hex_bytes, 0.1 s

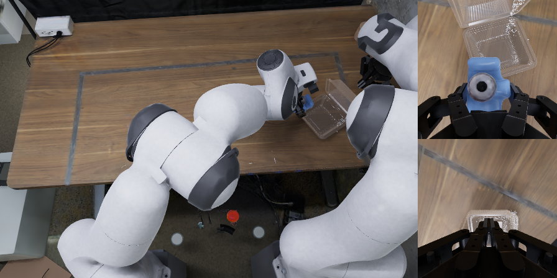R 488 910 597, -16 98 7, 48 14 -86, 1. L 285 973 552, 43 90 10, 26 -2 -96, 56. Camera 1085, -2 91 40, 100 2 0

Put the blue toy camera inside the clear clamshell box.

800800800800800800FF486886084A8358027A7D04
